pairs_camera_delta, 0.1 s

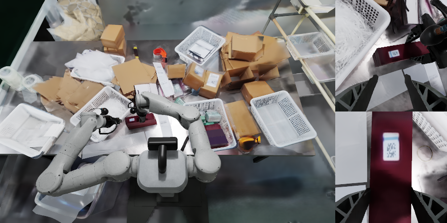R -203 54 1351, -22 49 84, -20 -87 45, 53. L -325 64 1196, 34 5 94, 94 -11 -33, 46. Camera 1326, -2 -46 -89

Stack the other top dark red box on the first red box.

R: position x=+0 y=+0 z=-1 rotation rx=+0.0 ry=-0.3 rz=-0.4 grip=+14 | L: position x=+0 y=+0 z=+0 rotation rx=-0.1 ry=+0.0 rz=+0.0 grip=+1
